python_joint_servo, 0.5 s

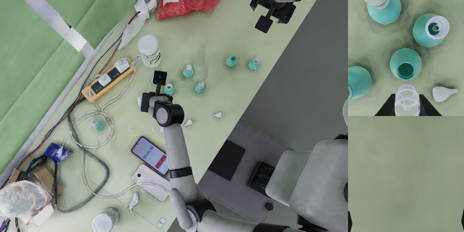R joints -52 98 -68 -106 -3 -3 -56, 293 -464 187, 0 0 -100, 100 -2 0, 89. L joints -37 12 -51 -87 -6 64 -47, 496 -39 97, 11 -29 -95, -95 -33 -1, 18. Camera 362 101 1157, 6 -11 -99, -89 -46 0
right.servo_j([-0.909, 1.717, -1.188, -1.843, -0.048, -0.054, -0.982])
right.gripper.move(0.089)
left.servo_j([-0.649, 0.211, -0.886, -1.516, -0.103, 1.117, -0.829])
left.gripper.move(0.018)

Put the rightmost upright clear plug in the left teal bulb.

left.servo_j([-0.642, 0.202, -0.887, -1.503, -0.110, 1.105, -0.821])
left.gripper.move(0.006)
